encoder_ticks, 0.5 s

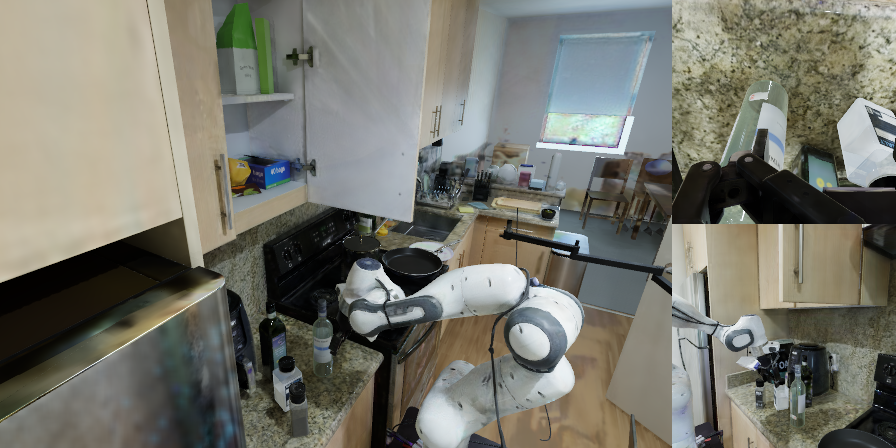R joints -5 -42 -12 -161 -8 136 -15, 375 -107 215, 27 -4 -96, -5 100 -5, 88. Camera -90 722 1021, 46 -80 -37, -87 -50 0
1986,1572,1909,219,1956,3598,1879,88

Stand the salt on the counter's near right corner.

2056,1783,1969,375,2006,3621,1985,88
